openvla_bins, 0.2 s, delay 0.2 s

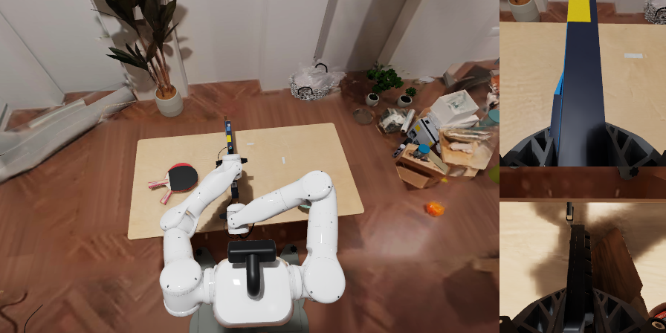R -61 206 1241, -6 7 100, -99 10 -7, 20. L -93 -33 1367, -8 -14 99, 99 -10 7, 30. Camera 1301, 1 -50 -87

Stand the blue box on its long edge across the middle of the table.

128 127 129 128 129 128 107 129 128 128 128 128 128 0
